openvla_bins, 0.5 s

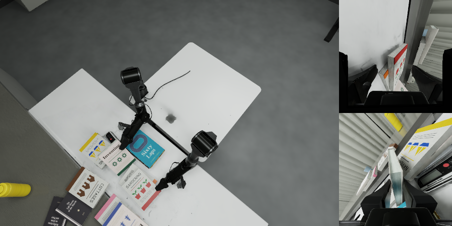R -282 195 1086, -58 82 -2, -36 -23 90, 25. L -49 408 1050, -75 64 20, -29 -5 -95, 86. Camera 1181, 0 -39 -92

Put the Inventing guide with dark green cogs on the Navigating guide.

128 128 127 127 128 128 0 128 128 128 128 128 128 221
